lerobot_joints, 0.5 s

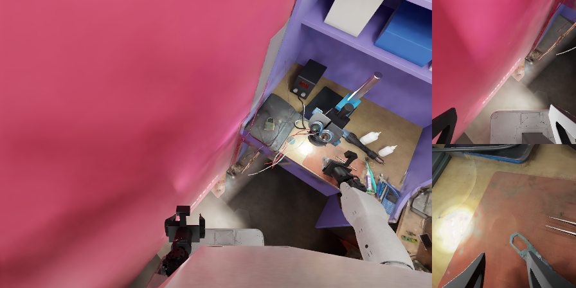R joints 9 -22 -2 60 -39 -6 11, 477 -469 37, 78 0 -63, -24 -93 -29, 39. L joints -49 9 -12 -113 9 22 -16, 214 162 161, 65 0 -76, 0 -100 0, 89. Torso joints -30. Base. Camera 162 60 992, 38 0 -92, 1 -100 0
{"right_j1.pos": 9.2, "right_j2.pos": -21.8, "right_j3.pos": -2.2, "right_j4.pos": 59.6, "right_j5.pos": -39.1, "right_j6.pos": -6.4, "right_j7.pos": 11.1, "right_grip.pos": 44, "left_j1.pos": -49.4, "left_j2.pos": 8.9, "left_j3.pos": -12.3, "left_j4.pos": -113.4, "left_j5.pos": 9.0, "left_j6.pos": 21.5, "left_j7.pos": -15.6, "left_grip.pos": 99, "t1.pos": -30.0, "forward.pos": 0.0, "left.pos": 0.0, "turn_left.pos": 0.0}

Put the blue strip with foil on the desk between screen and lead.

{"right_j1.pos": 6.3, "right_j2.pos": -28.8, "right_j3.pos": 5.0, "right_j4.pos": 52.2, "right_j5.pos": -32.4, "right_j6.pos": -0.3, "right_j7.pos": 26.2, "right_grip.pos": 45, "left_j1.pos": -49.4, "left_j2.pos": 8.9, "left_j3.pos": -12.3, "left_j4.pos": -113.4, "left_j5.pos": 9.0, "left_j6.pos": 21.5, "left_j7.pos": -15.6, "left_grip.pos": 99, "t1.pos": -30.0, "forward.pos": 0.0, "left.pos": 0.0, "turn_left.pos": 0.0}
